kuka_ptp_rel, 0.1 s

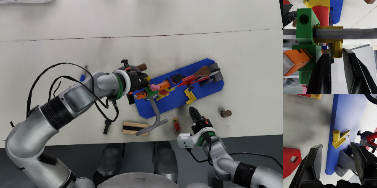R joints -34 -95 80 -49 -22 40 -2, 235 -174 50, 70 24 -67, 55 42 73, 37. L joints -126 58 -102 -2 75 -36 20, 313 -9 217, 28 -65 -71, 92 39 1, 12. Camera 176 -7 862, 15 2 -99, 3 -100 -1

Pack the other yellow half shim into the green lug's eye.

R: PTP_REL {A1 -0.22, A2 0.31, A3 -0.10, A4 0.47, A5 0.04, A6 -0.14, A7 0.19}
R: GRIP(37.1)
L: GRIP(0.0)
